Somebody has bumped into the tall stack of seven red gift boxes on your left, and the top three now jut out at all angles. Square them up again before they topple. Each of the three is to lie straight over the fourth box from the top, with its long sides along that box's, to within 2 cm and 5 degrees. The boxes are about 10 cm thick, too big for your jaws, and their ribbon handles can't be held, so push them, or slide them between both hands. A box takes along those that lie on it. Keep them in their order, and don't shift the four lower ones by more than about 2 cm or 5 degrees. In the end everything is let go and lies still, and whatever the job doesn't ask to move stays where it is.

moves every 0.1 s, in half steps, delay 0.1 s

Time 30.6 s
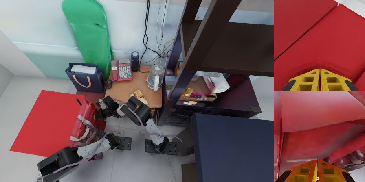C562 R427743326413543475534588535000 L378742263463552577432428515000

R475464532513502513500 L512482543512502495500
R476466530511502511500 L512482543510504495500
R476466530511502511500 L512482543510504495500
R476466530511502511500 L512482543510504497500
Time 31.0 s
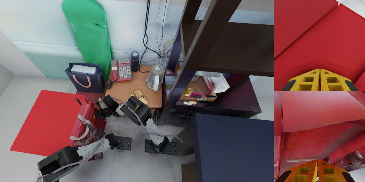C562 R427743327413543476533587535000 L378742263463552577431429514000

R478466528511502511500 L512482541510504497500
R480468524511502511500 L511482539510502497500
R484472519509502509500 L511482537510502497500
R485474515509502507500 L513482537510502497500
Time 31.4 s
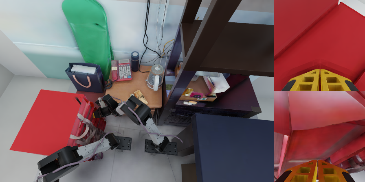C562 R426742328413542476532587536000 L378742264463551578431429514000

R485474515509502507500 L511482537508502497500
R489480513506500505500 L508486527506502497500
R493488509504500504500 L506490520
R502494502502504496500 L502494504502502500500
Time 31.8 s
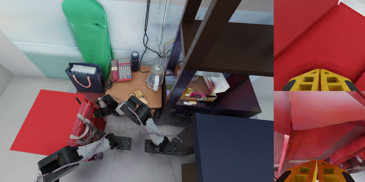C562 R426742328412542477532587537000 L378742264463551577431429514000

R512500497499510488500 L497500488500500500500
R525494492499510488500 L502496474
R539482485499508490500 L507494459
R537478481497504494500 L507494465
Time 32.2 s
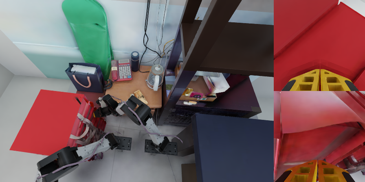C562 R427742330413546481537585537000 L378741263466551579430430514000

R540484475496500494540 L509494459497498506540
R544496474494500495540 L511492465498500504540
R546498474494500495540 L513492465498500502540
R542494478494500497540 L511494467496498504540
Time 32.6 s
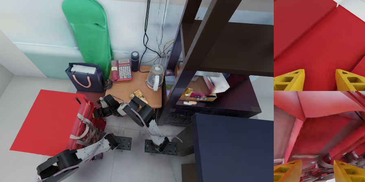C562 R430740328413547482538585537044 L378740259465551579430430514044

R539490483496500498540 L510494471496498504540
R537490481496498498525 L510494473498498502525
R536492479496498498510 L510494473498498502510
R536492479 L512496473
